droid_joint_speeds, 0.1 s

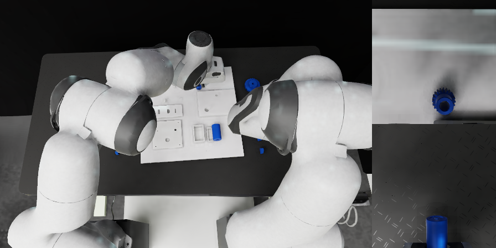R joints -5 20 -3 -154 9 173 24, 387 -319 34, -1 1 -100, 6 -100 -1, 13. L joints -26 42 -6 -102 7 143 7, 551 -93 55, -2 1 -100, 4 -100 -1, 36. Camera 15 -39 1057, 35 0 -94, -4 -100 -1

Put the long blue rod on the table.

[-0.02, 0.03, 0.01, 0.02, 0.00, 0.02, -0.01, 1.00, 0.00, 0.06, 0.00, 0.02, 0.01, 0.04, -0.01, 0.50]
